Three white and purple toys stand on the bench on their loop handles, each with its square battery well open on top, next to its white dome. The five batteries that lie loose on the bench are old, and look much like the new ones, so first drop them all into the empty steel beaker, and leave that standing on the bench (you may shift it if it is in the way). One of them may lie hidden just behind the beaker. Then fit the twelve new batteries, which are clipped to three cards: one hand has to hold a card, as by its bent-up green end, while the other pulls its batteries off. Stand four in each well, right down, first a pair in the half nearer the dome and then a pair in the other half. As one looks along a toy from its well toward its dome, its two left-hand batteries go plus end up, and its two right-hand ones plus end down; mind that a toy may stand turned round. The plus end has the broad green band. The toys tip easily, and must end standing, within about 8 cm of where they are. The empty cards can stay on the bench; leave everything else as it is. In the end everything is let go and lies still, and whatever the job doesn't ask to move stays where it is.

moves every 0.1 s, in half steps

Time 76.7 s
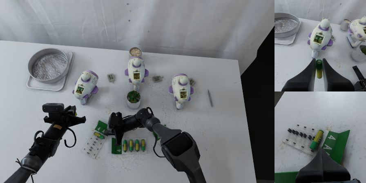C562 R467746320424564487499519598000 L436706338514550586599487492012

R499510497 L475446548539510536490
R499510497 L483466530524506523490
R499510497 L491478516512502511490
R499510497 L495484509508500502490
R499510497 L498488508
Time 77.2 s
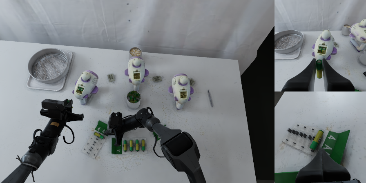C562 R467746320424564487499519598000 L433702342512541590599500487012

R499510497 L499488506
R499510497 L499490506
R499510497 L500492504
R499510497 L500494504
R499510497 L501496503
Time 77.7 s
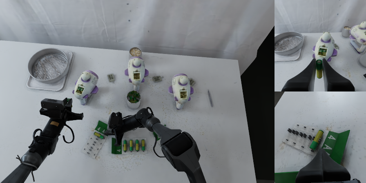C562 R467746320424564487499519598000 L433701343512539591599500487012

R499510497
R499510497
R499510497
R499510497
R499510497 L504492532511500497490
R499510497 L511482566523502497490
R499510497 L514474589532502496490
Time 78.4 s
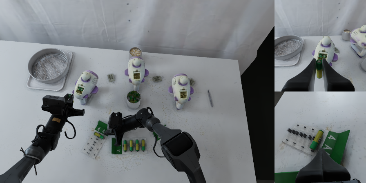C562 R467746320424564487499519598000 L434700349513533594599500487012

R499510497 L513472595540502495490
R499510497 L508494571530502496490
R499510497 L504514546518500497490
R499510497 L501522522508500498490
R499510497 L500520507
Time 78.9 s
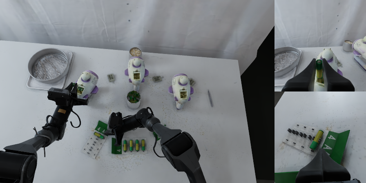C562 R467746320424564487499519598000 L436701362514518597599500485012

R499510497 L500518500
R499510497 L499520497
R499510497 L499524495
R499510497 L497528489
R499510497 L497532489
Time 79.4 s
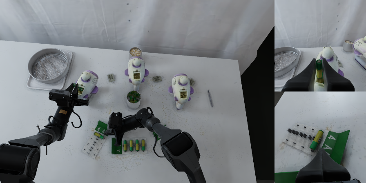C562 R467746320424564487499519598000 L436704362515516598599500485012

R499510497 L496532491
R499510497 L497540494
R499510497 L499552497
R499510497 L499550495493500500490
R499510497 L498546492487500502490
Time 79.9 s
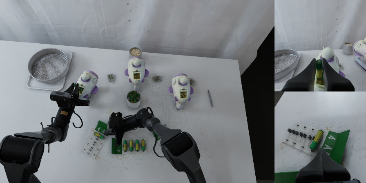C562 R467746320424564487499519598000 L436705363515509598599500485012

R499510497 L497548489483498502490
R499510497 L498548487483498502490
R499510497 L498548487483500502490
R499510497 L495548488483498502490
R499510497 L497546489483498502490
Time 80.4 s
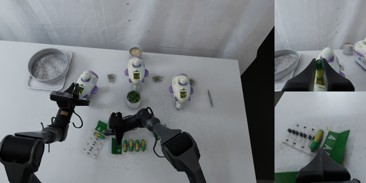C562 R467746320424564487499519598000 L436705364515509598599500485012

R499510497 L500542488483500502490
R499510497 L497538489485500503490
R499510497 L497540489485500503490
R499510497 L498534492486500501490
R499510497 L500534491486500501490
R499510497 L500534491486500501490
R499510497 L500534491486500501490
R499510497 L498534492486500501490
R499510497 L498534492486500501490
R499510497 L500534493486500501490
R499510497 L500534491486500501490
R499510497 L500534491487500502490
R499510497 L500534493487500502490
R499510497 L498512492486500501490
R499510497 L498490492486500501490
R499510497 L500476491486500501490
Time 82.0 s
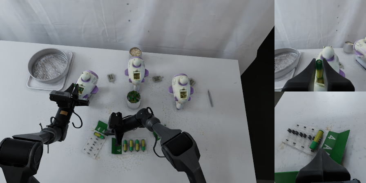C562 R467746320424564487499519598000 L436705363514514598599500485013

R499510497 L500462493490500501490
R499510497 L500464496
R499510497 L502462501
R499510497 L501454505513502498490
R499510497 L502450508515502497490
